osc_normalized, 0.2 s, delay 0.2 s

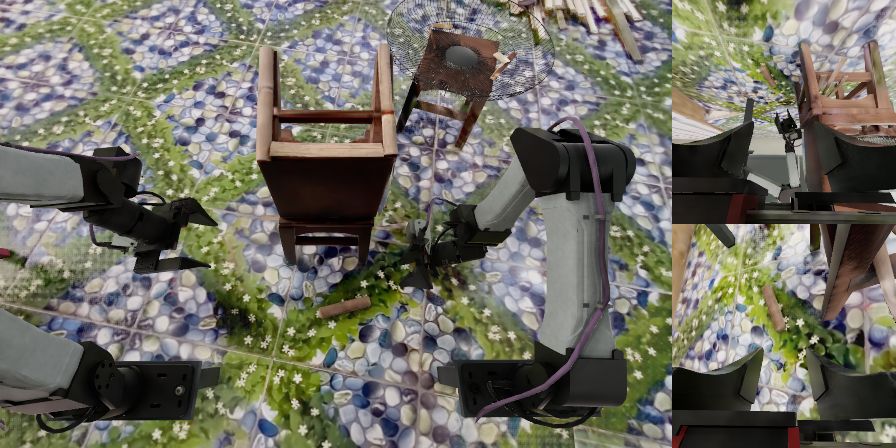R 244 -187 144, -8 87 -48, 93 -11 -35, 61. L 254 251 316, -1 -34 -94, 100 0 -1, 86. Camera 45 -2 899, 40 -2 -92, 0 -100 2

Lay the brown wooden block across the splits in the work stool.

[-0.045, 0.034, -0.043, 0.025, -0.146, 0.122, -0.43, 0.000, 0.000, 0.000, 0.000, 0.000, 0.000, -1.00]
